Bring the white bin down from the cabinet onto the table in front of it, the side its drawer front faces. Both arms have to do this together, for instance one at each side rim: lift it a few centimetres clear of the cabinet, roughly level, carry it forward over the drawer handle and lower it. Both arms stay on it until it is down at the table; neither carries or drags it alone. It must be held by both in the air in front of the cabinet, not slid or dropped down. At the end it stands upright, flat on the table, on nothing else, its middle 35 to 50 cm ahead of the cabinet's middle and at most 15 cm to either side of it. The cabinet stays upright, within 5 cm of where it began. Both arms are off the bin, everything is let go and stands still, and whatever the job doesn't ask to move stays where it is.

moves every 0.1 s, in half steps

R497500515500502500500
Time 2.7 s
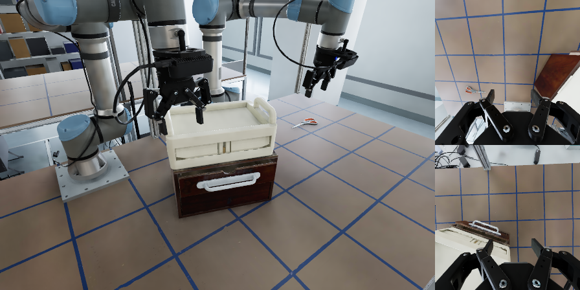C531 R475566374507599491418501443088 L587580471501599516419510443087

R488498557504510501500
R471498613506522502500
R450498672511532502500
R427502719514542505500
R409508743514548507500
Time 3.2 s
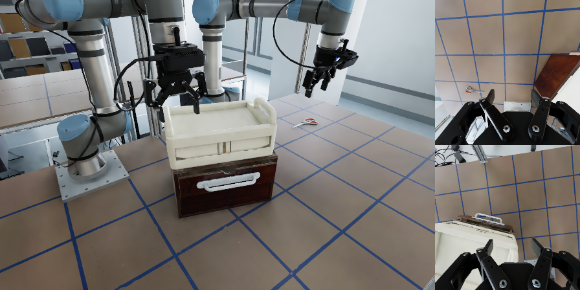C531 R470566392505600495412502453088 L587580471501599516419510443087

R422508691511538505500
R416514683510538507500
R419516658508534506500
R431516629505528506500
R449512591504520505500
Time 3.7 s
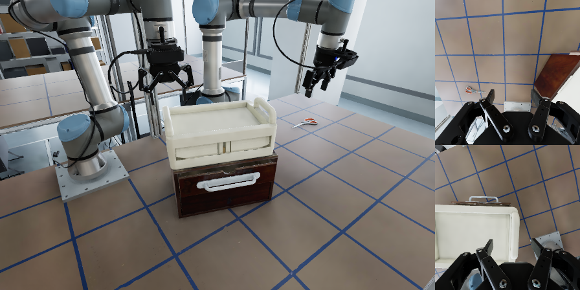C531 R458568419502600499404501471088 L587580471501599516419510443087

R468508558503512502500
R481504531502506501500
R490502515
R494502508
R498500503
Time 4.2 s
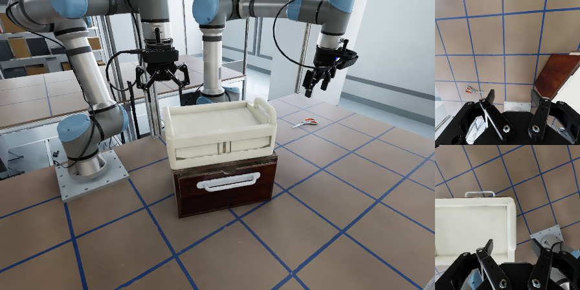C531 R455569425501600500403501475088 L587580471501599516419510443087

hold
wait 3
L473490476494506498500
L400466427480522494500
L300432370462542491500
L314436382465538491500
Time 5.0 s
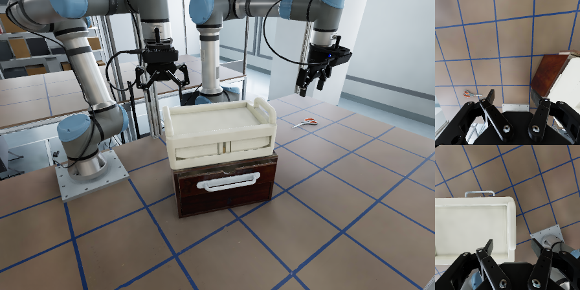C531 R455569425501600500403501475088 L577577464503600509415508448087

L244412368452550492500
L300432406465538495500
L265422412458546498500
L288430435464540500500
L337446454473532501500
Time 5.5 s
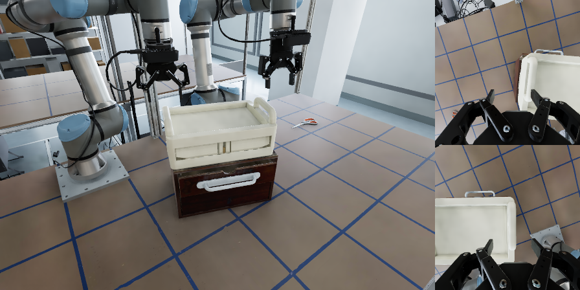C531 R455569425501600500403501475088 L544566448506599487405501468087

L392464474483522500500
L440480488490512500500
L470490494494506501500
L485494497
L494496498
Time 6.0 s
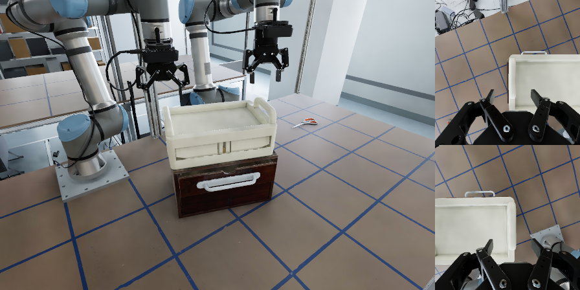C531 R455569425501600500403501475088 L534563446504598481403499474087

L496498499
hold
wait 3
R499508502 L502514501
R499516502 L502524501
R497524501 L502536501
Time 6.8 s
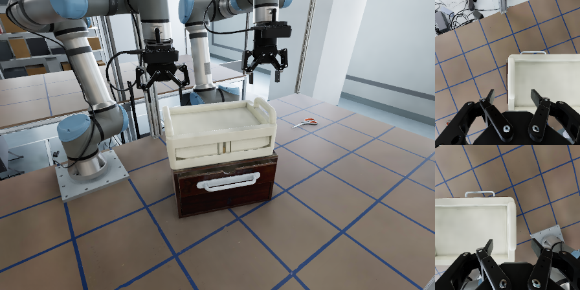C531 R455569425501600500403501475088 L533564446504598481403499475087

R497528501 L502540501
R497528501 L500542500
R497526501 L500540500
R499524502 L500536500
R499522502 L499532502
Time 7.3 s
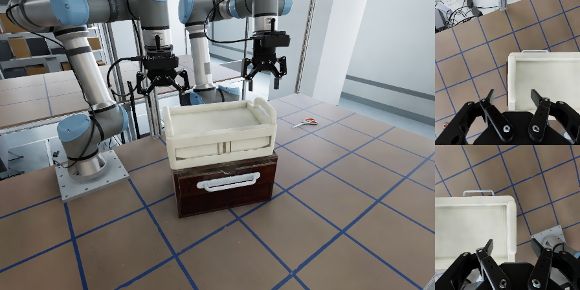C531 R455573425501600500403501475088 L533570446504598481403499475087

R499520502 L499530502
R499518502 L499528502
R499516502 L499526502
R499516502 L500522500
R499514502 L500520500
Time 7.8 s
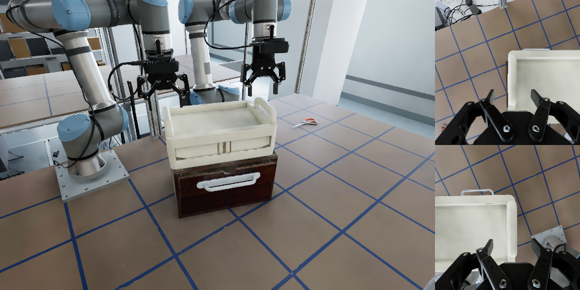C531 R455576425501600500403501475088 L533574446504598481403499475087

R497514501 L500518500
R497512501 L500516500
R497510501 L500516500
R499510502 L500514500
R499508502 L500512500
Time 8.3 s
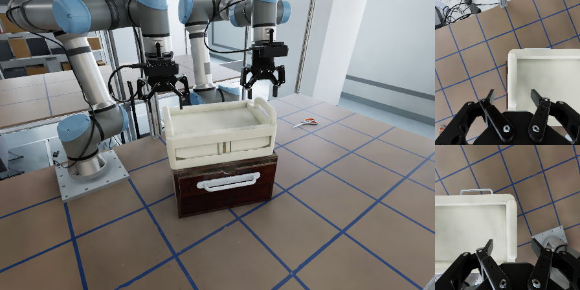C531 R455577425501600500403501475088 L533576446504598481403499475087

R499508502 L502512501
R499508502 L502510501
R499508502 L502510501
R499506502 L502508501
R499506502 L500508500
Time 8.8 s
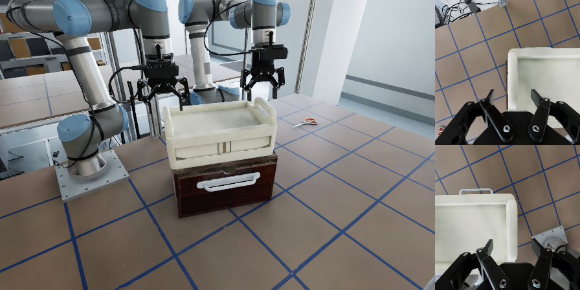C531 R455578425501600500403501475088 L533578446504598481403499475087

R499506502 L500508500
R499506502 L500508500
R499506502 L500508500
R499506502 L500508500
R500506500 L500508500
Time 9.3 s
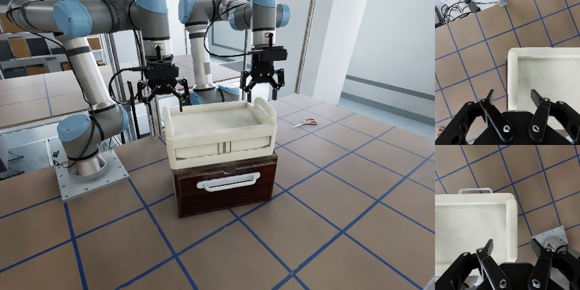C531 R454579425501600500403501475088 L533579446504598481403499475087

R500506500 L502508501
L502508501
L502506501
hold
hold
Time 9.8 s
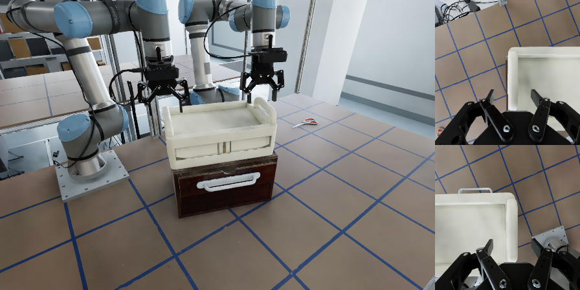C531 R454580425501600500403501475088 L533580446504598481403499475087

hold
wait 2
R500500500500500500460 L500500500501500498460
R500500500500500500460 L500498500501500498460
R500500500500500500460 L500498500500500500460
hold
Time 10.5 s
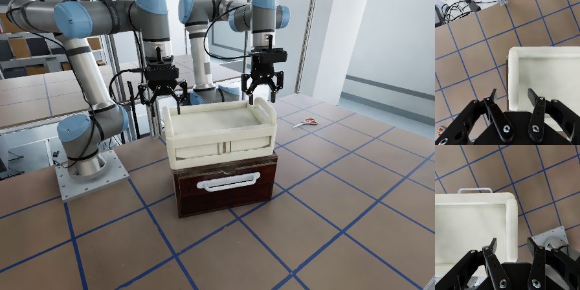C531 R454580425501600500403501475065 L533580446505598481403500475068

R500500500500500500460 L498500499500500500460
R500500500500500500460 L498500499500500500460
R500500500500500500460 L498500499500500500460
R500500500500500500460 L498500499500500500460
R500500500500500500466 L500500500500500500460
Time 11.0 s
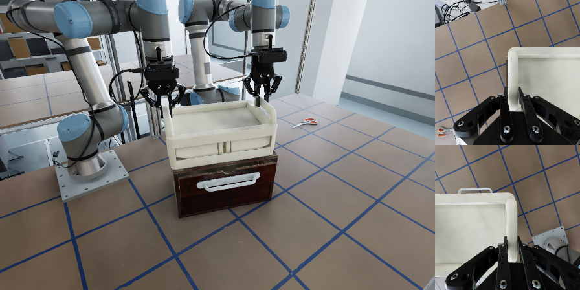C531 R454580425501600500403501475023 L533580446504598481403499475025

R500500500500500500477 L500500500500500500473
R500500500500500500477 L502500501500500500477
R500500500500500500477 L502500501500500500477
L502500501500500500477
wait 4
R500454500 L500454500
R500408500 L500408500
R500408500 L500410500
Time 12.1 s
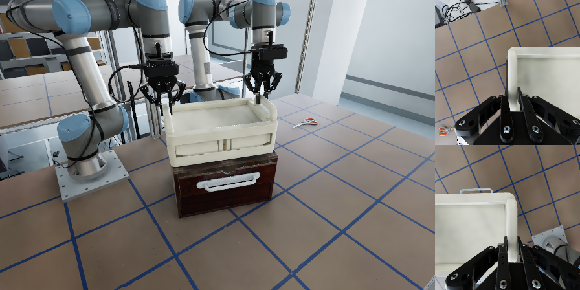C531 R455576425501600500403501475023 L532576446504598481403499475023

R500426500 L500428500
R500454500 L500456500
R500476500 L500478500
R500488500 L500488500
R500494500 L500496500
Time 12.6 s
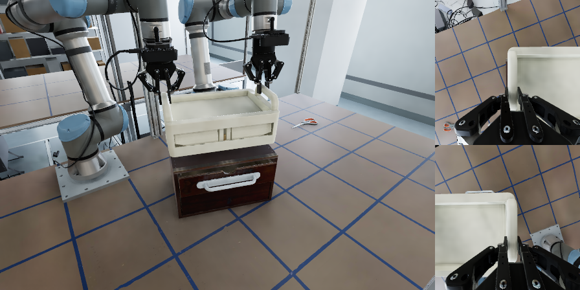C531 R454568425501600500403501475023 L533568446504598481403499475023

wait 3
R500504500 L500504500
R500504500 L500504500
R503504488 L503504488
R506506477 L506504477
R509506465 L509506465
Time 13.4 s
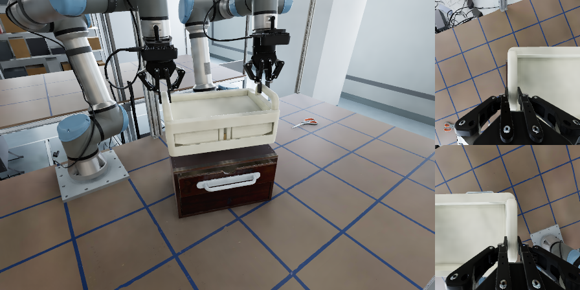C531 R455568424501600500403501475023 L533568445504598481403499475023

R512506457 L511506459
R513506453 L512504455
R514506451 L513504453
R514506451 L513504453
R514506451 L513504453
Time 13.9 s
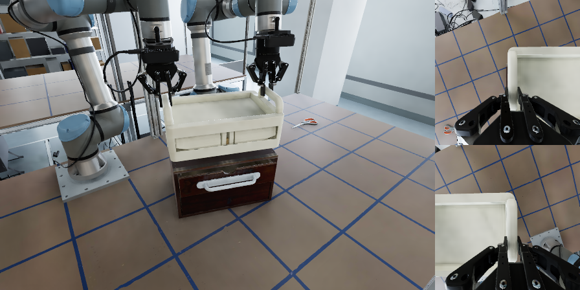C531 R457568417501600500403501475023 L535568439504598481403499475023

R513506460 L510504461
R513506460 L510504461
R511506459 L510504461
R513506456 L509504458500498500490
R513506453 L511504456
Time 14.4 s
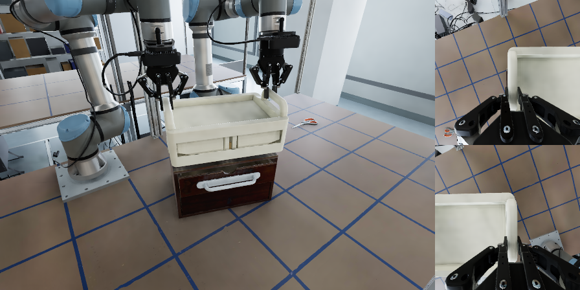C531 R458568411501600500403501475023 L536568433504598481403499474023

R514506451 L512504455
R514504451 L513506453
R514504451 L513506453
R514504451 L513506453
R513506460 L510506461
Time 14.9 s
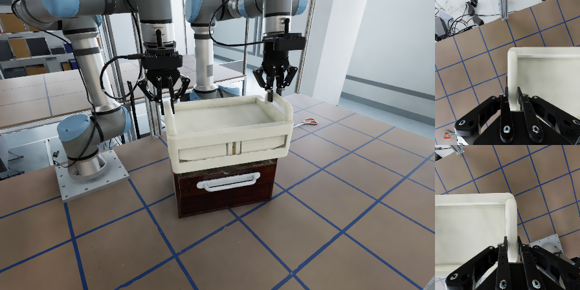C531 R460568404501600500403501475023 L538568426504598481404499474023

R513506460500498500490 L510504461
R511506459 L510504461
R512506457 L511504459
R512506455 L511504456
R513506453 L512506455
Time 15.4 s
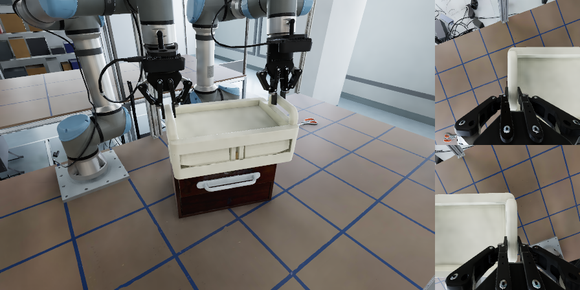C531 R462568398500600500403500474023 L540568420504598481404499474023

R514506451 L512506455
R514506451 L513506453
R515504450 L513506453498498499490
R511504459 L509504462
R511504459 L509504462
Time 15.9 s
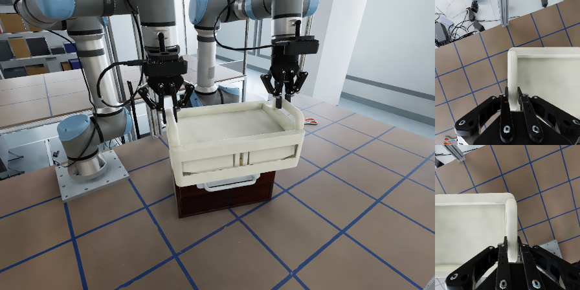C531 R464568391500600500403500474023 L542568413505598481404499473023

R511504459 L510504461
R512506457 L509506458
R513506453 L511506456
R514506451500498500490 L512506455
R514506451 L512506455
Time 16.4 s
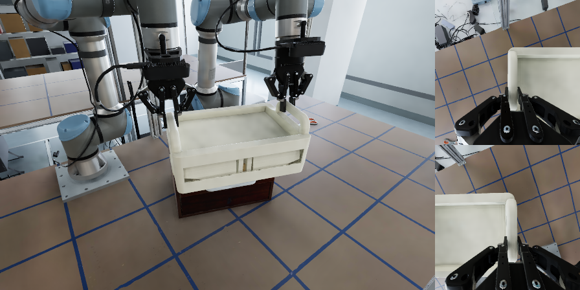C531 R466568385500600500403500474023 L544568407505598481404500473023

R514506451 L512506455
R514506451 L512506455
R510506461 L509506462
R510506461 L509504462
R511506459 L509504462
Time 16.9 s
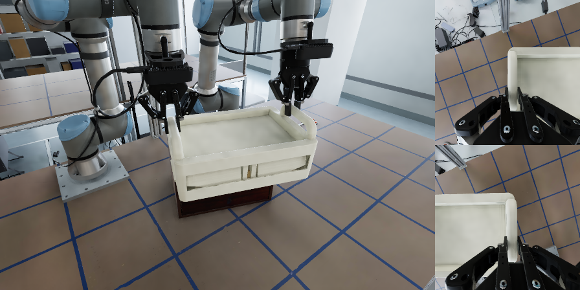C531 R468568378500600500404500473023 L545568401505598481404500473023

R511506456 L509504458502498501490
R513506453 L511504456
R513506453 L512506455
R514506451 L512506455
R514506451500498500490 L512506455
